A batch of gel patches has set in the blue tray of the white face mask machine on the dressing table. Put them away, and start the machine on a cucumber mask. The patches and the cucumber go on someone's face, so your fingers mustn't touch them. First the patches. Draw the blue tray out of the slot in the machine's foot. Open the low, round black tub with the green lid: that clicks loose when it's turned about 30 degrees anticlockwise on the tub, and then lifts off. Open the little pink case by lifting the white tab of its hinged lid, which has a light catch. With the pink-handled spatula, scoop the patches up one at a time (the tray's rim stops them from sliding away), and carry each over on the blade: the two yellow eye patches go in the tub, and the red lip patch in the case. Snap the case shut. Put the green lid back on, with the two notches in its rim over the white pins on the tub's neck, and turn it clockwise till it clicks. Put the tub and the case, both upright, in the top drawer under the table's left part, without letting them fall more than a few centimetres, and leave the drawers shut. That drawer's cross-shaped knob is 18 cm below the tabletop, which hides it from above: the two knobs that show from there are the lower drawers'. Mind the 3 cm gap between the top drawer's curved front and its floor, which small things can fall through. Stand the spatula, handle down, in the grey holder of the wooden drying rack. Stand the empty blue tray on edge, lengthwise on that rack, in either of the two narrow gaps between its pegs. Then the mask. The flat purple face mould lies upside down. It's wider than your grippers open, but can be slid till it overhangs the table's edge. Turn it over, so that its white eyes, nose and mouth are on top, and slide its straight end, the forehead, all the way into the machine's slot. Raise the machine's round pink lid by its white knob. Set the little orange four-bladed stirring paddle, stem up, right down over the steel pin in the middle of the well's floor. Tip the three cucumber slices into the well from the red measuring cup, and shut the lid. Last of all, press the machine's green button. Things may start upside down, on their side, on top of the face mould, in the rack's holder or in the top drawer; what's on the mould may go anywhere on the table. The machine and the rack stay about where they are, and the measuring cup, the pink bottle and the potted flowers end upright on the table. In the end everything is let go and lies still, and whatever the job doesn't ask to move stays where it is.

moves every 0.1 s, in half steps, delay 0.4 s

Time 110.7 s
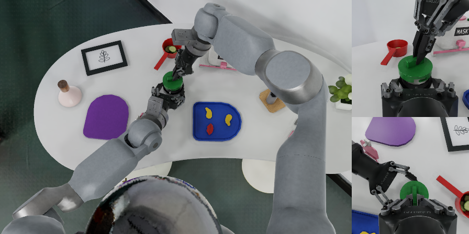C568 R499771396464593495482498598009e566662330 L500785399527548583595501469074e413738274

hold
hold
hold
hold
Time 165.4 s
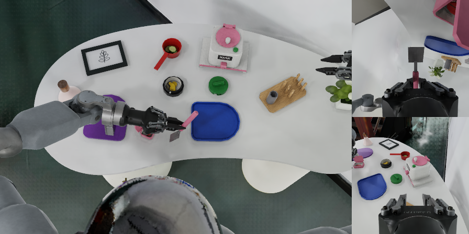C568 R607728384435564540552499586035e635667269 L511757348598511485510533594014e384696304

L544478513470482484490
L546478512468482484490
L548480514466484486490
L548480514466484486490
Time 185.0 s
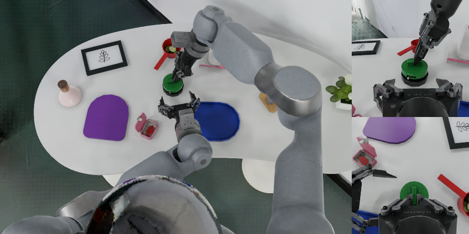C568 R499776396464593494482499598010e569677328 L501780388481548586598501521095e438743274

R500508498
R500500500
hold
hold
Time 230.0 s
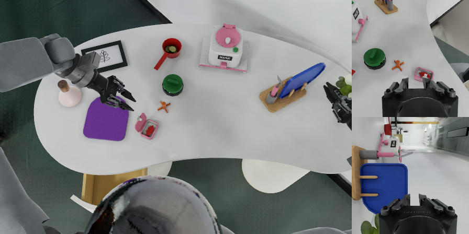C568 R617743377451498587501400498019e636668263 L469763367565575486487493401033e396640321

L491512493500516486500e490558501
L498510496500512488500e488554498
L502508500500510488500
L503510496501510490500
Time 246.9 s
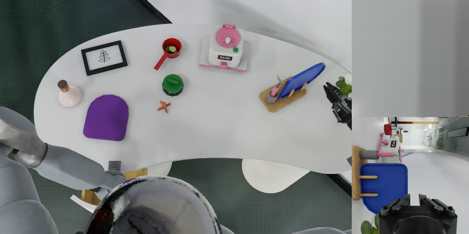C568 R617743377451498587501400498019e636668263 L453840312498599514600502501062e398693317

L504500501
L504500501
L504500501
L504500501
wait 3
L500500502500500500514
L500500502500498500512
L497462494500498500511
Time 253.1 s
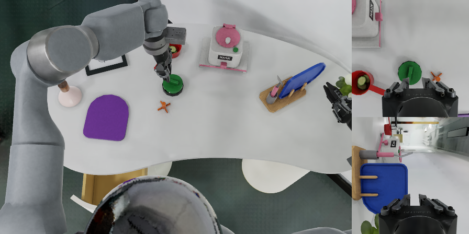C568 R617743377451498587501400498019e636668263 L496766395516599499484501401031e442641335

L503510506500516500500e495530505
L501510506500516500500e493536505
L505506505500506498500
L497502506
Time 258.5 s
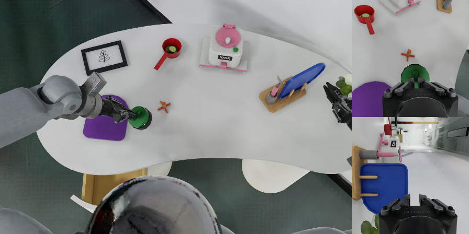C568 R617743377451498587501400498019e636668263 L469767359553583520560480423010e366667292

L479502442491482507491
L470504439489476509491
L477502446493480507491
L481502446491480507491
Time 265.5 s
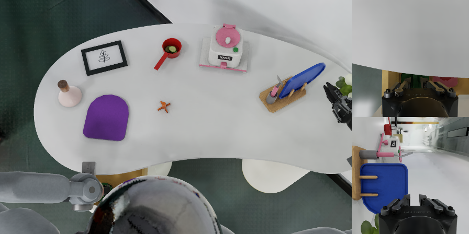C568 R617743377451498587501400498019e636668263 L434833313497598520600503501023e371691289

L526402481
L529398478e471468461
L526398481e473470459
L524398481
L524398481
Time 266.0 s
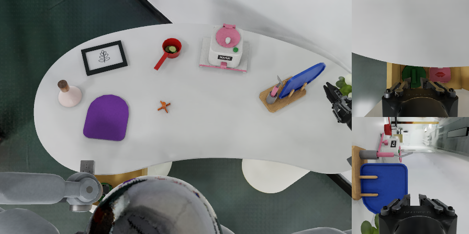C568 R617743377451498587501400498019e636668263 L435820311496598521600504501023e367686286

L519402492
L514410496
L495456476512500498476
L482500452526502499476
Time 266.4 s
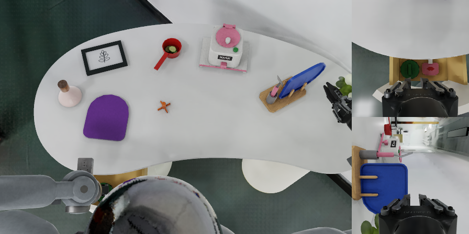C568 R617743377451498587501400498019e636668263 L438800307496598520600504501023e362679279

L471526417524500501485e485498447
L473524417522500499500
L478518440514500500500
L476524440516500500500
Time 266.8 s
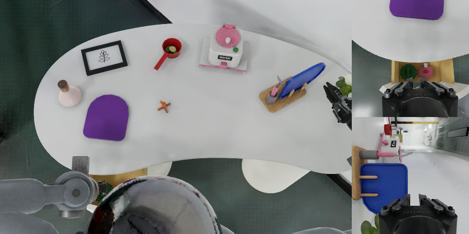C568 R617743377451498587501400498019e636668263 L439787305497596529600503501008e359673273

L473528445528500500500
L474530441514500502500
L485540458516500502500
L493546477530500500500
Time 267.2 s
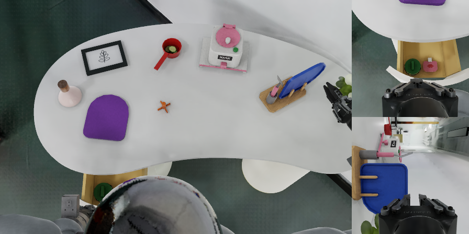C568 R617743377451498587501400498019e636668263 L434791293498589545600502501000e357674266

L496572468531500502500e537614471
L498578486533500504500e540610449
L496550497519500504500
L496546497517500504500
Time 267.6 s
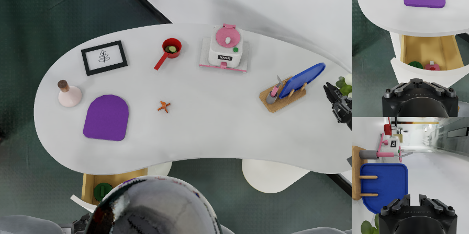C568 R617743377451498587501400498019e636668263 L432796286498579561600501502000e360684266

L502544504522498501500
L506550497520500501500e530554436
L494530501511500505500e508518436
L492524503507500505500
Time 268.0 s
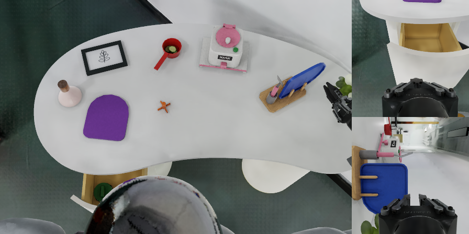C568 R617743377451498587501400498019e636668263 L433808283498567574600501502000e367702260

L505520511506500501500
L507520511506500499500
L505516507e507506457
L505514507504500501500e504502449
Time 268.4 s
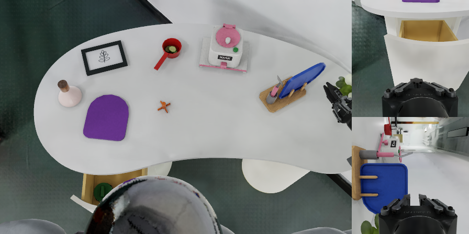C568 R617743377451498587501400498019e636668263 L434815283497558581600501502000e371711251

L498512502
L501512506
L503510506502500502500e506502467
L503510506504500499500e507502457
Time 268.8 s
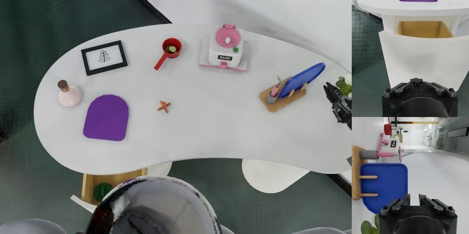C568 R617743377451498587501400498019e636668263 L436818285498555583600500502000e373713246

L500508502
L496506501
Le501500490
Le501498490
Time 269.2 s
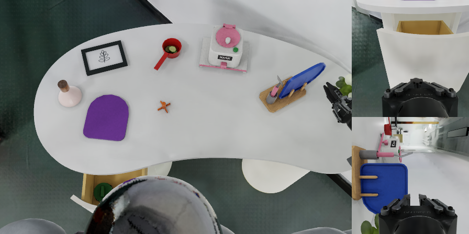C568 R617743377451498587501400498019e636668263 L437820286497554584600501502000e374714241

hold
hold
hold
L500500516
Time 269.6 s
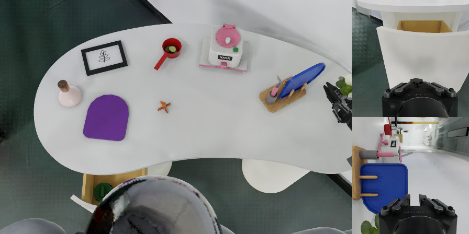C568 R617743377451498587501400498019e636668263 L437821286497553585600501503000e375714238

L500500528
L498498549e497494490
L497498557e496492486
L494496567
L496494579
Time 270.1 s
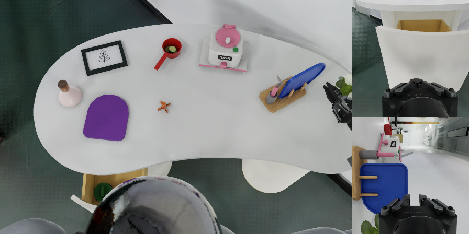C568 R617743377451498587501400498019e636668263 L437822287498554584600501502000e375714237

L497492571
L499490573e501500496
L499494575e503502490
L498492565
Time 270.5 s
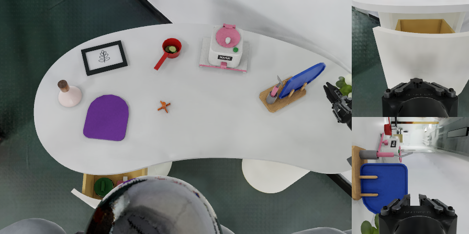C568 R617743377451498587501400498019e636668263 L437823297498555584600501502000e374713237

L498492567
L499496573
L499490571e506508503
L499488575e508510499
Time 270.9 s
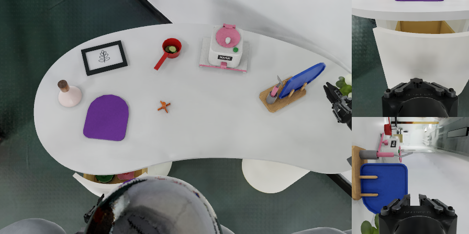C568 R617743377451498587501400498019e636668263 L437822310498554584600501502000e374714238

L499494569
L500496563
L499492557
L498494547
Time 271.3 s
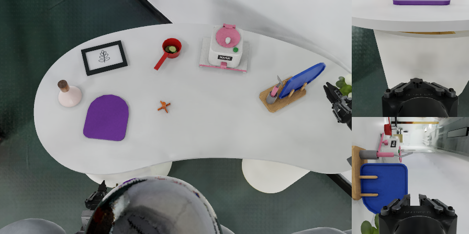C568 R617743377451498587501400498019e636668263 L437822322498554584600501502000e375715240

L499494536
L498494532e506508499
L500494528e506508497
L499494526
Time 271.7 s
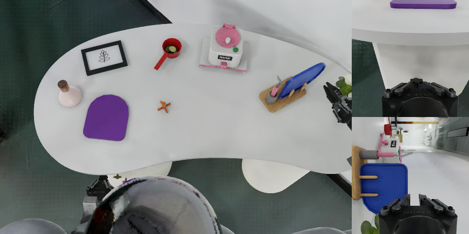C568 R617743377451498587501400498019e636668263 L437822332498554584600501502000e376716242

L500496516
L500496518
L500496518
L499494522
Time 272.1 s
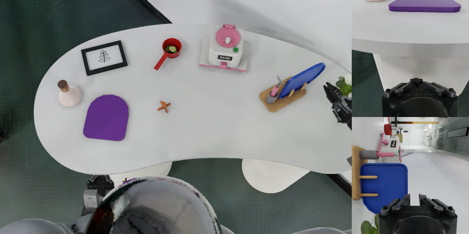C568 R617743377451498587501400498019e636668263 L437822337497554584600501502000e377717242

L499494522
L499494522
L498494516
L500492514
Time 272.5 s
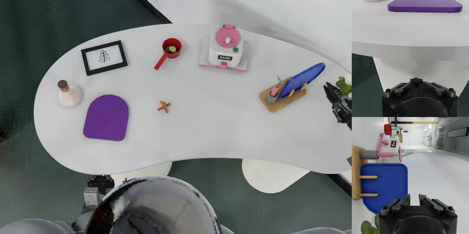C568 R617743377451498587501400498019e636668263 L437822338497554584600501502000e377718243

L500492514
L500492514
L500492514
L500492514
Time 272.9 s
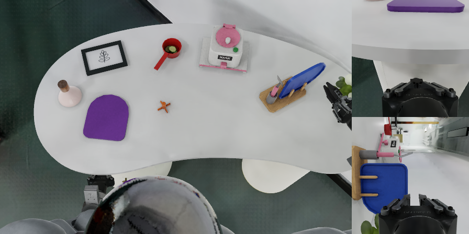C568 R617743377451498587501400498019e636668263 L437822340497554584600501502000e377718243

L500492514
L500492514
L500492514
L500482486
L501474458
L502482451
L503486443
L501478441
L502482433e491480463
L505464431496504501500e479464464
L503444427494506503500
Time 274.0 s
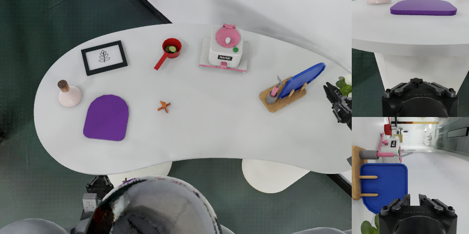C568 R617743377451498587501400498019e636668263 L437819333497553585600501503000e375715240

L509418446490514503500
L516406464486518504500
L514394480486518504500
L520394479484520504500e452396538
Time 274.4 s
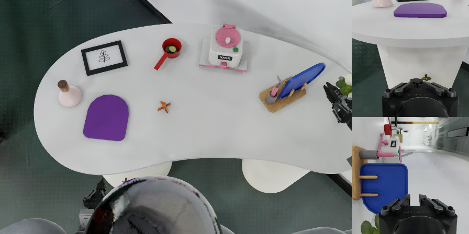C568 R617743377451498587501400498019e636668263 L436813319498554584600502501000e371709235

L518398484486518504500e461396541
L518404486486516502500
L512432519488508502540
L511454555492502499540
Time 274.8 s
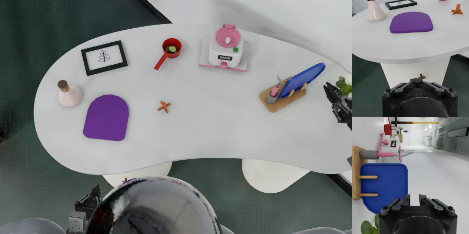C568 R617743377451498587501400498019e636668263 L437796311505563578599507488000e361691240

L511464567496498499540
L507468568496498501536
L507472570496498499523
L506470580498498498513
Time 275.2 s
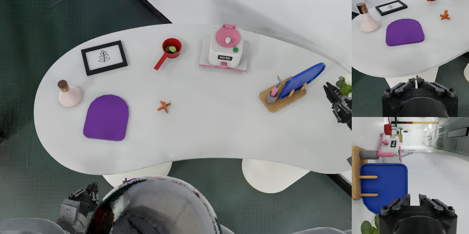C568 R617743377451498587501400498019e636668263 L439781311510571570598507479016e356674249

L503478556
L505482556498498500500
L504488562494498501500e509546493
L505476584498498500500
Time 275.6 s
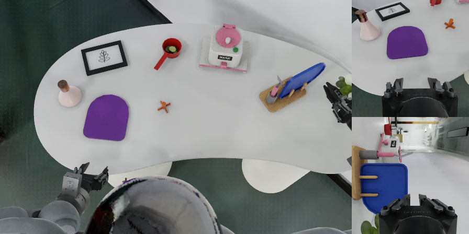C568 R617743377451498587501400498019e636668263 L440776324509574567598506480060e356674252

L499484557
L499486557500498500500
L502490562494498501500
L502484580496496499500
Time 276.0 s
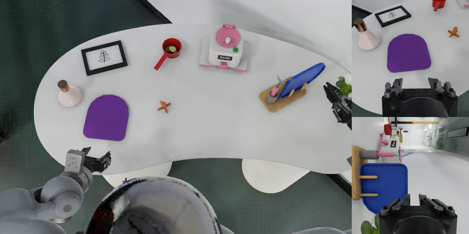C568 R617743377451498587501400498019e636668263 L441773336508576564598506481061e357680252

L498486561
L497490557498496500500
L502494564494498501500
L502488580496496501500e524528561
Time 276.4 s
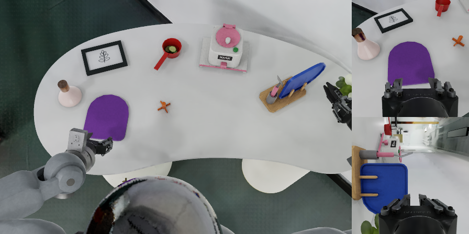C568 R617743377451498587501400498019e636668263 L442771348508578562598505481061e360690254

L497492557e509498555
L497494555498498502500
L502500560494498501500
L500494579494496501500
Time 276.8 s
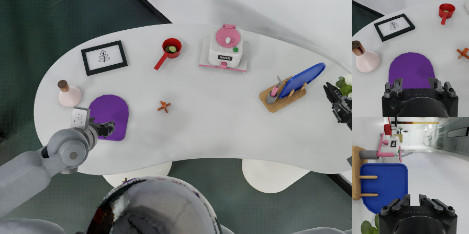C568 R617743377451498587501400498019e636668263 L443769360507580559598504483061e365700260

L497496557e509484557
L495498555496496501500e508472562
L499506555492498501500
L498500561494496501500
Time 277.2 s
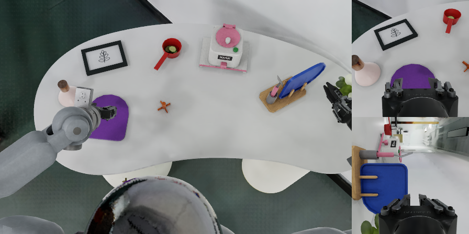C568 R617743377451498587501400498019e636668263 L444768372506582557599504484061e369702270

L498502547494496501500
L497504537e507472541
L497510523494498501500
L497518510492496501500
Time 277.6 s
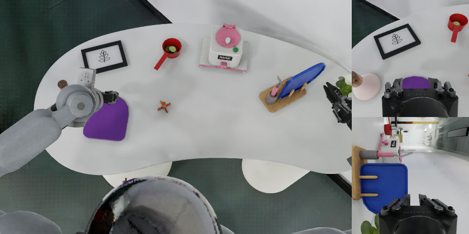C568 R617743377451498587501400498019e636668263 L445768383505584554599503485061e372699283

L499518506492496501500
L501514504494498501500e503474526
L497510506494498501500e499466526
L495508505
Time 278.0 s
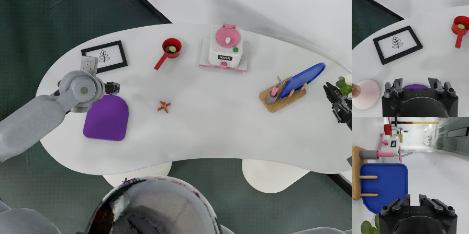C568 R617743377451498587501400498019e636668263 L445769389504586550599503487061e374696290

L495510507496496501500
L501512504494498501500
L501506504e501468522
L496500502e496466515
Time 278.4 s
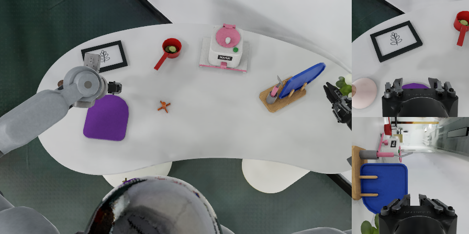C568 R617743377451498587501400498019e636668263 L445772390504589546599502488061e375693295

L492496503
L496498501
L496498501
L496498501
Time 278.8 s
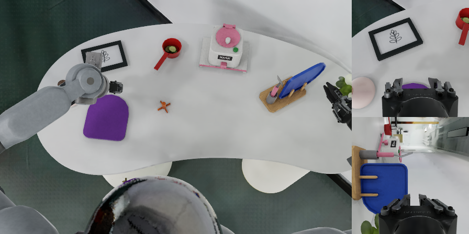C568 R617743377451498587501400498019e636668263 L446774390503590544599502489061e376691298

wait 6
L500528502
L498554502
L499562494
L499550496e505494511
L502532498e502484514
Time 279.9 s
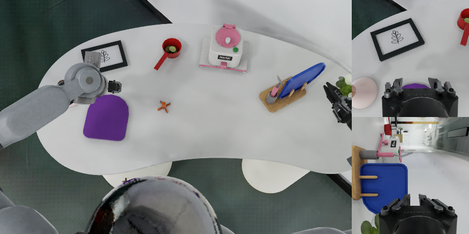C568 R617743377451498587501400498019e636668263 L445774391503590544599502489061e376689298

L497522494
L500510484
L499504476
L497504460e482480488
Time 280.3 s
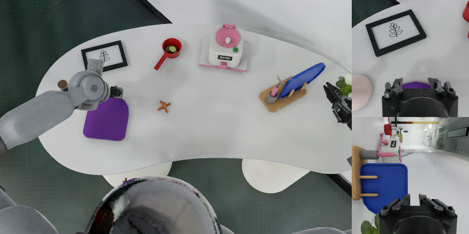C568 R617743377451498587501400498019e636668263 L445784390503590544599502489061e377690299

L497504448e478478483
L497504442
L501504441
L500506439
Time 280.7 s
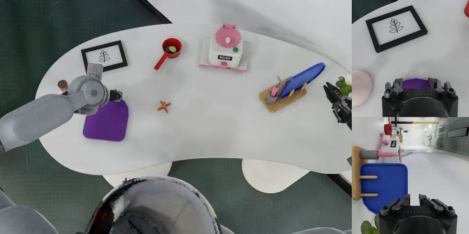C568 R617743377451498587501400498019e636668263 L444786387502590544599502490061e375689298

L498506438
L498506438
L498504440
L499504442
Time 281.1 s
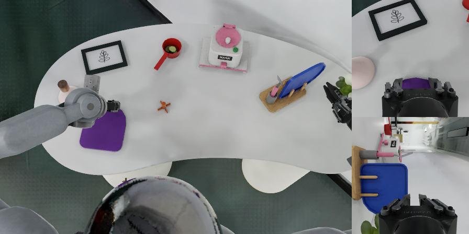C568 R617743377451498587501400498019e636668263 L443786378502590544599502490062e371685294

L499504442
L499504442
L498506440
L499506444
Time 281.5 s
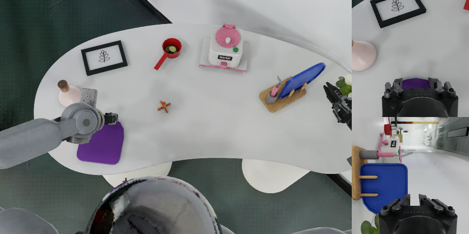C568 R617743377451498587501400498019e636668263 L441786367502590544599502490062e367683288

L499506448
L500504468
L501502476
L499502476
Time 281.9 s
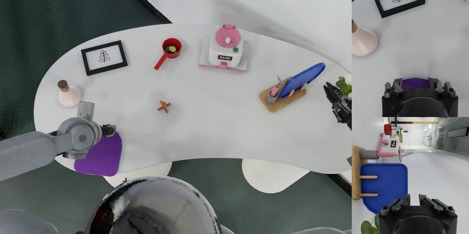C568 R617743377451498587501400498019e636668263 L440786357502590545599502490062e364681283

L499504480
L501504490
L501504494
L501486496
